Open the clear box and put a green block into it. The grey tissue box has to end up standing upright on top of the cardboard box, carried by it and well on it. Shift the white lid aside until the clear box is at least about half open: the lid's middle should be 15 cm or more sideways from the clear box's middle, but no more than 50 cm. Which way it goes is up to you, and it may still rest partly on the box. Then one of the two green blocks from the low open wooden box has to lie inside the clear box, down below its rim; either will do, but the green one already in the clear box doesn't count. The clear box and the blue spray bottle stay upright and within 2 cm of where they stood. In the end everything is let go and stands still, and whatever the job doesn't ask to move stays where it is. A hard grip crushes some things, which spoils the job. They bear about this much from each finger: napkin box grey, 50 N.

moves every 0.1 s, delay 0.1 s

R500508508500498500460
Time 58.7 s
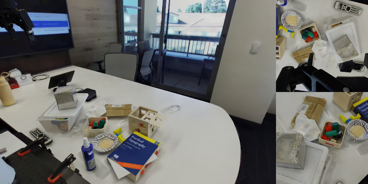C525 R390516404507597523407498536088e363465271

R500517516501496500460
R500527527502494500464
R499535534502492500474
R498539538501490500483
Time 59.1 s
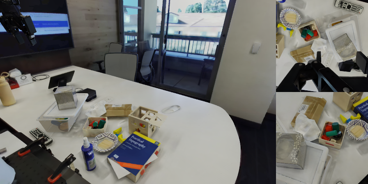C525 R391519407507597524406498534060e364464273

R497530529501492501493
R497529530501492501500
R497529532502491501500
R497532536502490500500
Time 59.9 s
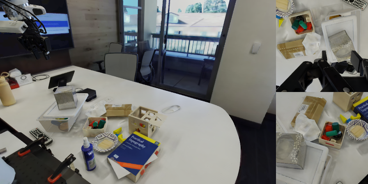C525 R391537423505596527402499521048e370453289

R497529531502492501500
R496530532501492501500
R496531534502491501500
R496532539502490501500
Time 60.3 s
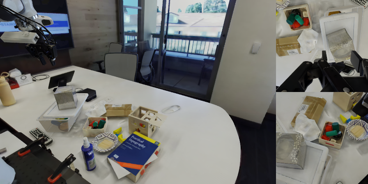C525 R392547431503596529401499514048e374448300

R496526534502492501500
R497527536502492501500
R497528539502492501500
R498531542502491501500
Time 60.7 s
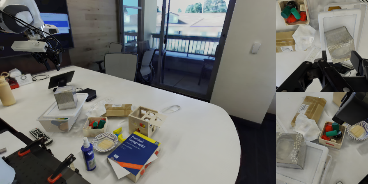C525 R392556440501595531400499507048e378446314

R498526536502492501500
R498529537502492501500
R499530539502492501500
R499533542503491501500
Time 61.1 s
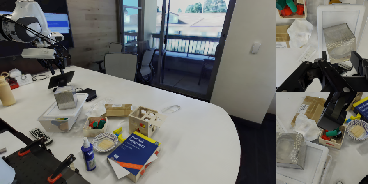C525 R391564447499595532400499500048e382446326

R500527536502492501500
R500529538502492501500
R501530539503492500500
R501532543503491500500
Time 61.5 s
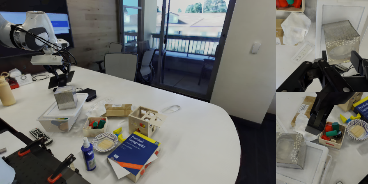C525 R391573455497595532400499493048e386448339

R501527536503493500500
R501528537503493500500
R502527536503493500500
R502525535503493500500
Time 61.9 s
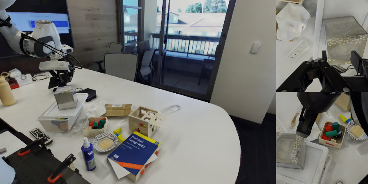C525 R391581463494594534401499486048e389451351

R502523533503494500500
R503519529503495500500
R503515525503496500500
R503511522502496500500
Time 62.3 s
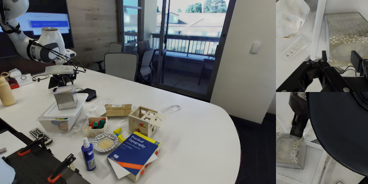C525 R391588470493594534402499481048e392456360

R503508519502497500500
R503506517502497500500
R503506516502497500500
R503506515503497500500
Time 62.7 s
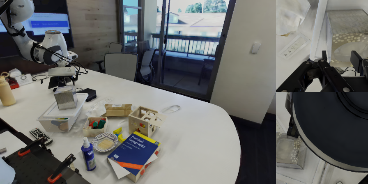C525 R391591473492594534402499479048e393459364

R503506515503497500500
R503504513502498500500
R503502511
R502500510
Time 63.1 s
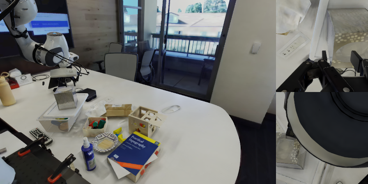C525 R391593475491593535402499478048e394460366

R502499508
R502498507
R502498506
R502498506
R502498506
R502498506
R502498506
R502499506
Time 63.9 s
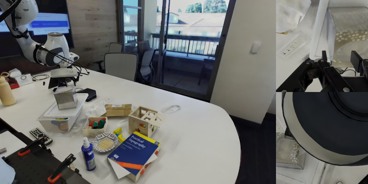C525 R391593476491593535403499478048e395461367

R502500504
R502501502
hold
hold
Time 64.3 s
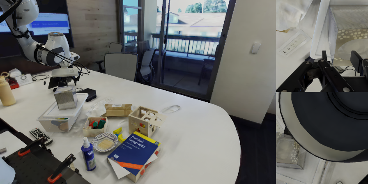C525 R392593477491593535403500477048e395461367

hold
hold
R498508504
R497516507
R495525510
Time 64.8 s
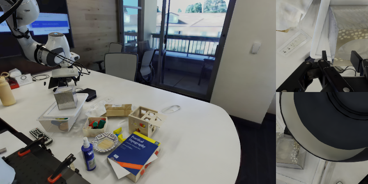C525 R392593477491593536403500477048e395462368

R494531512
R493531513
R493529513
R496524512
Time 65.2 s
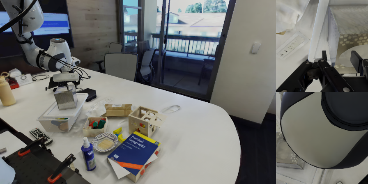C525 R390601479490593536403498477048e396466373

R498520511
R500513509
R501507506
R501502504501499498460
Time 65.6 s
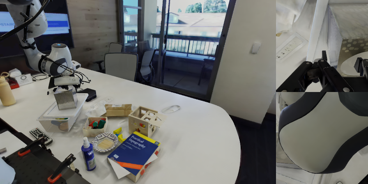C525 R389607482489593536403498477048e397470378

R502500502500499498460
R501499501500499498460
R501499500500499498465
R501500500500499498475
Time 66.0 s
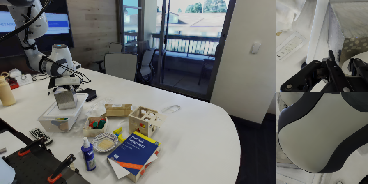C525 R389607483490593536403498477020e397471378

R501500500500499498485
R501500500500499498493
R501500500500499498495
R501500500500499498495
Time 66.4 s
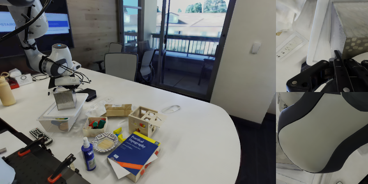C525 R389607483490593536403498477005e397471378

R501500500500500498495
hold
hold
R501499499
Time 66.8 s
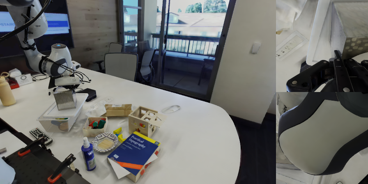C525 R389608483491593536403500475004e396471379

R502499499
R502487499
R502475499
R512465501
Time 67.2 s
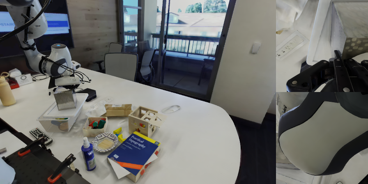C525 R390607483491593537403501475004e396470378

R521457502498503501496
R534465501496504501496
R543475502495505501496
R548486502495505501496
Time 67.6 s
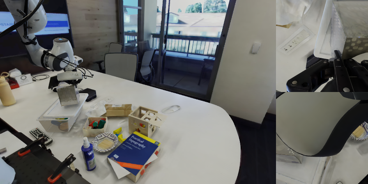C525 R398598486493592538402501478004e397468375

R534493500496503501496
R533497502496502501496
R533499505496501501496
R539500508496502502496
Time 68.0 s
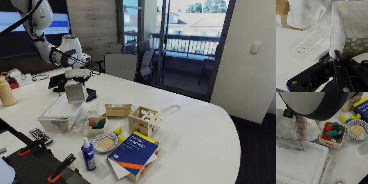C525 R409596486495593536402502483004e400467374

R531500507496501502496
R533500508496501502496
R535500509496501501496
R540500510496502501496
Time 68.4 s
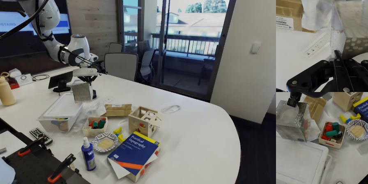C525 R421597488496594534401501486004e404470375

R530500508497501501496
R533500509497501502496
R534500509496501502496
R540500511496502502496
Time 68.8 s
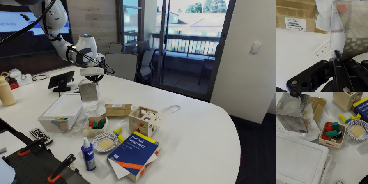C525 R431597490498594533401502488004e407472376

R532499509497501502496
R533499510497501502496
R535500510496501502496
R540500511496502502496
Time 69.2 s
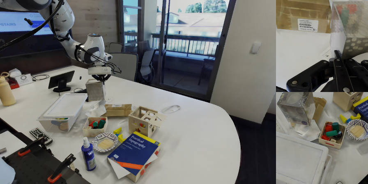C525 R442597492499595531400501491004e411476378

R531499509497501502496
R534500510497502502496
R536500510497502502496
R541500512496502502496
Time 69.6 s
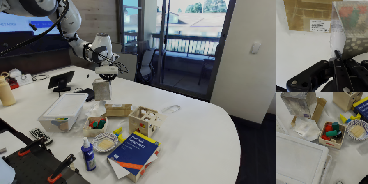C525 R455597495500596529400502495004e415480380

R532499510497501502496
R534501511497502502496
R536503512497502503496
R541503513497503503496
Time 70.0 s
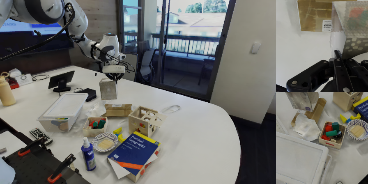C525 R464598496501596528400502497004e418485382

R539515512497502502496
R535526511498502502496
R523526509498501502496
R512530508499500503496
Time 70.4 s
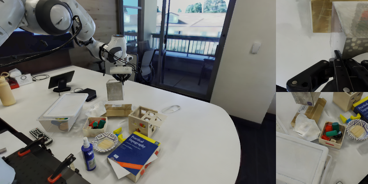C525 R476602498502597526400502501004e422494385

R505528506499499503496
R502524505
R501520504
R501515504
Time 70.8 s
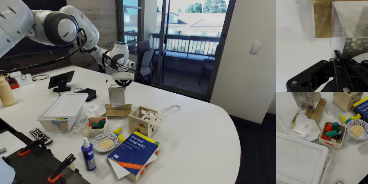C525 R478612499502597525400501501004e424502387

R501511504
R501508504
R500506504
R500506504
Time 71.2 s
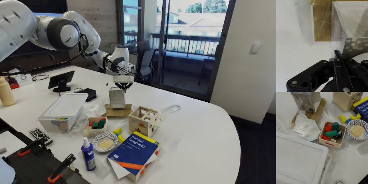C525 R478616499501597524400501501004e425506388

R500506504
R501506504
R501504504
R501501505
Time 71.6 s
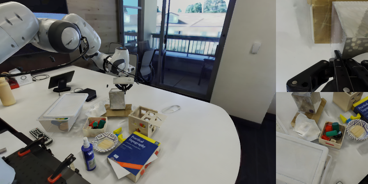C525 R478619499501597523400501500004e425508389

R500498505
R500496504
R500496504
R500496504
